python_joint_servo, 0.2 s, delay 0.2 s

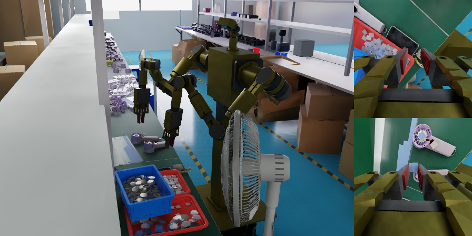R joints -42 100 -136 88 29 -119 -49, 504 -177 185, 10 4 -99, -95 -30 -11, 17. L joints -127 -96 142 -107 -30 122 -8, 437 162 160, 11 -12 -99, -87 -50 -3, 27. Camera 949 1676 891, -32 -88 -34, -94 34 0
right.servo_j([-0.742, 1.745, -2.381, 1.527, 0.508, -2.085, -0.852])
right.gripper.move(0.017)
left.servo_j([-2.219, -1.678, 2.475, -1.860, -0.519, 2.121, -0.143])
left.gripper.move(0.027)

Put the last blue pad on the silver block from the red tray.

right.servo_j([-0.838, 1.751, -2.500, 1.529, 0.443, -1.980, -0.839])
right.gripper.move(0.016)
